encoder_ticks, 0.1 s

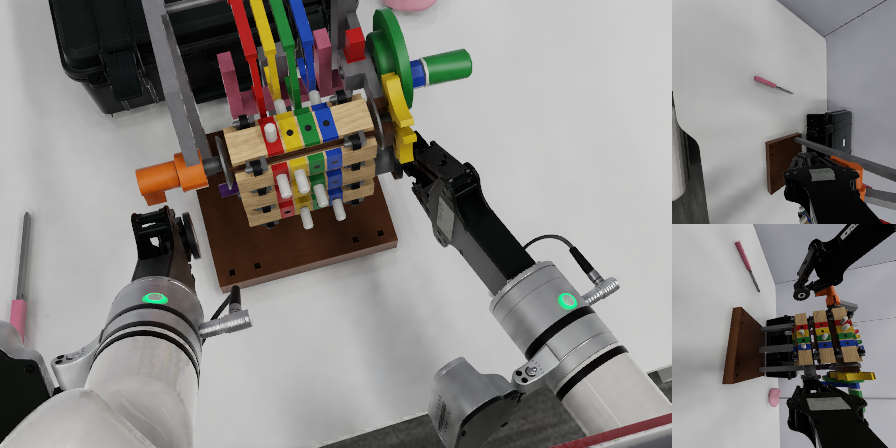R joints -3 120 -157 -63 -109 52 49, 373 -69 169, 95 28 -16, 17 0 98, 17. L joints -18 -108 138 117 6 -82 207, 352 128 174, 62 -8 -78, 78 1 62, 19. Camera 110 69 822, 32 -9 -94, -27 -96 0
2017,3417,267,1336,812,2634,2608,17,1844,821,3616,3377,2120,1120,4409,19

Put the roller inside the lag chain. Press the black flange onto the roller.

2016,3430,266,1343,810,2636,2600,3,1843,821,3616,3377,2120,1119,4409,5
